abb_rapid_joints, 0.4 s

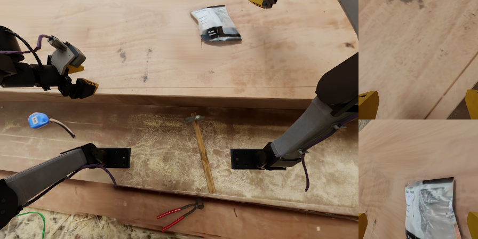R joints -1 122 112 -38 -44 18, 542 -206 262, 50 68 -53, 20 -69 -70, 93. L joints 19 75 57 -56 32 62, 277 312 192, 39 -43 -81, -74 -67 0, 78. Camera 59 -3 616, 17 1 -98, 1 -100 -1
T_ROB_R: MoveAbsJ [-1.1,121.5,111.9,-37.9,-43.7,18.0], vmax, fine, tool0;
T_ROB_R: g_MoveTo 93.0;
T_ROB_L: MoveAbsJ [19.0,75.4,57.2,-56.0,32.4,61.7], vmax, fine, tool0;
T_ROB_L: g_MoveTo 77.9;

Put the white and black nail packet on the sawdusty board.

T_ROB_R: MoveAbsJ [-0.7,122.8,113.0,-37.2,-45.5,18.3], vmax, fine, tool0;
T_ROB_L: MoveAbsJ [27.4,86.2,67.6,-63.1,38.5,75.5], vmax, fine, tool0;
T_ROB_L: g_MoveTo 83.5;
